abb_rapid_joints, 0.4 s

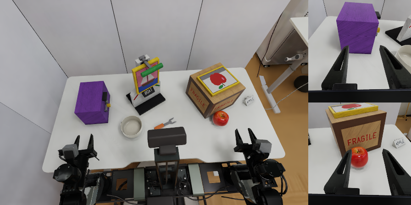R joints 0 17 -8 -6 -1 4, 147 -333 163, 100 -3 -5, -3 -100 -4, 53. L joints 3 24 -10 -9 -1 -1, 161 346 158, 99 4 -12, 5 -100 6, 53. Camera -85 49 829, 52 -1 -86, -5 -100 -2
T_ROB_R: MoveAbsJ [0.2,16.6,-7.9,-6.2,-1.1,4.2], vmax, fine, tool0;
T_ROB_R: g_MoveTo 52.7;
T_ROB_L: MoveAbsJ [3.2,23.5,-10.3,-8.6,-1.5,-1.4], vmax, fine, tool0;
T_ROB_L: g_MoveTo 53.1;

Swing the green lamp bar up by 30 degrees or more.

T_ROB_R: MoveAbsJ [24.2,52.1,-20.2,-22.7,-20.4,7.6], vmax, fine, tool0;
T_ROB_R: g_MoveTo 23.6;
T_ROB_L: MoveAbsJ [-13.4,55.8,-25.5,-14.7,16.5,10.9], vmax, fine, tool0;
T_ROB_L: g_MoveTo 32.5;
